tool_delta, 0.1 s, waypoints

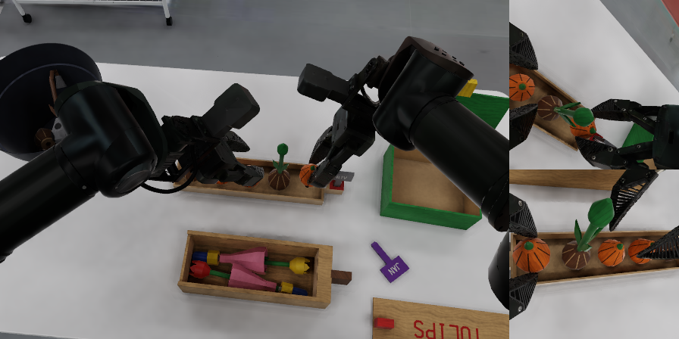R 110 777 365, -41 90 -18, 17 26 95, 44. L -5 741 374, 49 81 33, 51 5 -86, 43. Camera 831, 0 90 43, 100 0 0

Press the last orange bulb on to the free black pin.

R499500507501500500456 L500500500500500500501
